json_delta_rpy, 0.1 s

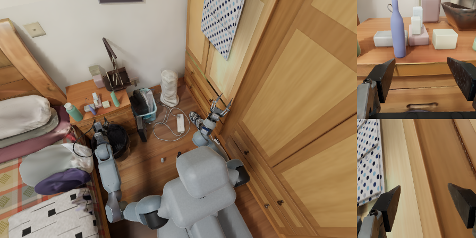R 377 -368 815, 33 -67 67, -82 -55 -15, 60. L 749 390 516, 98 -3 -18, -4 -100 -1, 64. Camera -100 143 1632, 47 -21 -86, -40 -92 0

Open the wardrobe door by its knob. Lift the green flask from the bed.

{"right": {"position": {"x": -2.9, "y": -1.1, "z": 5.6}, "rotation": {"roll": -0.1, "pitch": -1.0, "yaw": -0.5}, "grip": 0.59}, "left": {"position": {"x": 1.5, "y": 1.6, "z": 2.0}, "grip": 0.63}}
